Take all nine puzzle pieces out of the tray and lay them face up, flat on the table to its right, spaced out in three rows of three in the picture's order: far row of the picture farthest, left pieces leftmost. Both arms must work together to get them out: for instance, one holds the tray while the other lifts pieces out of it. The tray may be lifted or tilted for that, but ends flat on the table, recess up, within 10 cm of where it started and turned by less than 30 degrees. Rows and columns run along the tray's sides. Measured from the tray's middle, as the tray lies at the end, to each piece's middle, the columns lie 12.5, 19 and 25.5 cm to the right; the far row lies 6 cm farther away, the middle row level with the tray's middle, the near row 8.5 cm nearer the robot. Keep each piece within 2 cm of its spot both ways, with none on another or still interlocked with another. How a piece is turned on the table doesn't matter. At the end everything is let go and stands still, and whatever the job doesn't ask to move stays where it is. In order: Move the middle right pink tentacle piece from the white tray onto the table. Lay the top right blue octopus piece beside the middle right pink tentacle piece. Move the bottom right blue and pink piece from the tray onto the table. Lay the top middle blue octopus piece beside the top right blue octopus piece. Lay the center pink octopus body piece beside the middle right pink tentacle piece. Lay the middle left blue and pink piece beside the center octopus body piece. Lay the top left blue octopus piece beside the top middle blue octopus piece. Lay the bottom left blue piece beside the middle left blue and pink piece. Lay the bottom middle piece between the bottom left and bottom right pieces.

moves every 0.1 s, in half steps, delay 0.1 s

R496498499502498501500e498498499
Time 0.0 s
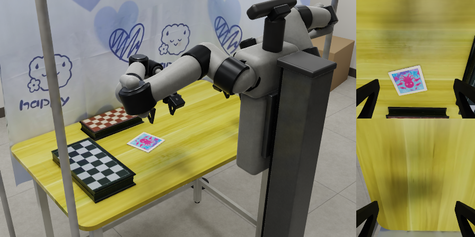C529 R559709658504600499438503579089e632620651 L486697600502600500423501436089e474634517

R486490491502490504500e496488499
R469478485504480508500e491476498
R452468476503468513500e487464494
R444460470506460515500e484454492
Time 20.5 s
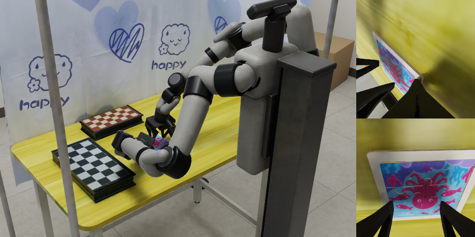C529 R479739633483598511423494437054e556634642 L474741614528566570453573450000e497683514

R500510503 L516540477488500498500
R500508503 L516540477488500498500
R500504503 L516542477488500498500
L516540477488500498500
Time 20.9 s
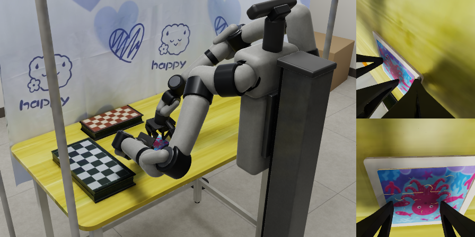C529 R479741633483598511423494437054e556636641 L474741614528566570453573450000e497683514

L516540477488500498500
L515542476488500498500
L516540477488500498500
L516540477488500498500
L516540477488500498500
L516540477488500498500
R500500500 L516540477488500498500
R498500499 L516542477488500498500
R494500498 L516540477488500498500
R491500495 L516540477488500498500
R492496494 L516540477488500498500
R494492492 L516540477488500498500
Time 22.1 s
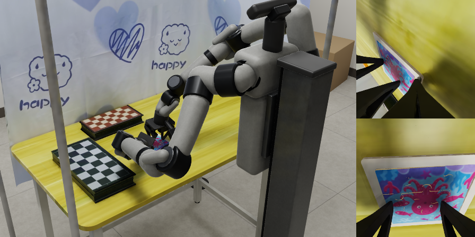C529 R478741633483598512423495437055e555635641 L474741614528566570453573450000e497683514

R497488495 L516542477488500498500
R497482497 L516542477488500498500
R504482511 L516540477488500498500
R508486522 L516542477488500498500
R511496527 L516542477488500498500
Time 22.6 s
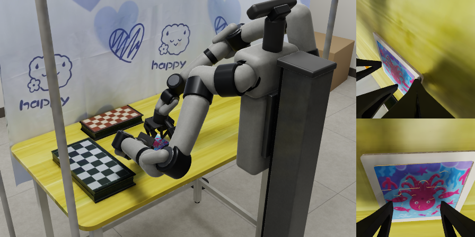C529 R478739634483598512423494436055e555635641 L474741614528566570453573450000e497683514

R509500520 L516540477488500498500
R502498507 L515540476488500498500
R501498506 L516540477488500498500
R501496506 L516540477488500498500
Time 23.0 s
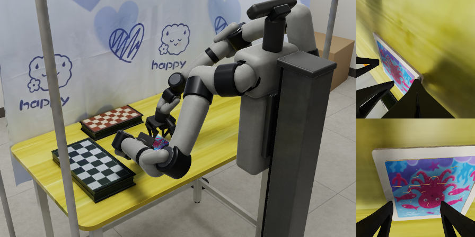C529 R479740636483598512423494437055e556634642 L474741614528566570453573450000e497683514

R500496503 L516540477488500498500
R502496501 L516540477488500498500
R502496501 L516540477488500498500
L516540477488500498500
L516540477488500498500
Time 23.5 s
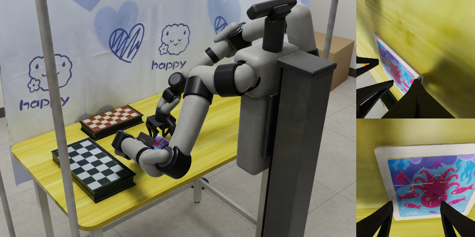C529 R480740637483598512423494437055e557634642 L474741614528566570453573450000e497683514

L516542477488500498500
L516540477488500498500
L516540477488500498500
L516540477488500498500
R496502486500496500500 L516542477488500498500
R492506475 L516540477488500498500
R494510479 L516540477488500498500
R494512485 L516540477488500498500
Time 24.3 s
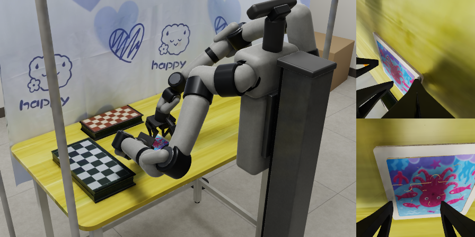C529 R479739635483598512423494436055e556634642 L474741614528566570453573450000e497683514

R498510493 L516540477488500498500
R496508499 L516540477488500498500
R493506496 L516540477488500498500
R489504494 L516540477488500498500
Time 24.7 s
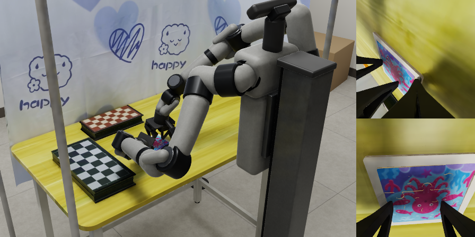C529 R478741633483598511424494436055e555635641 L474741614528566570453573450000e497683514

R491500495 L516542477488500498500
R493494496 L516540477488500498500
R496488499 L516540477488500498500
R497486500 L516540477488500498500
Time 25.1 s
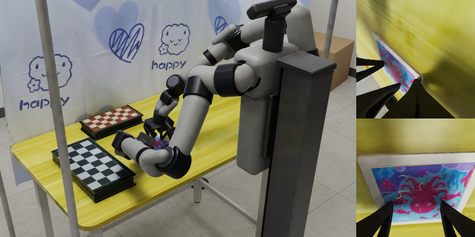C529 R477740633483598512424494436055e555635640 L474741614528566570453573450000e497683514

R504488511 L516540477488500498500
R512494523 L516540477488500498500
R512502526 L516540477488500498500
R507506516 L516540477488500498500
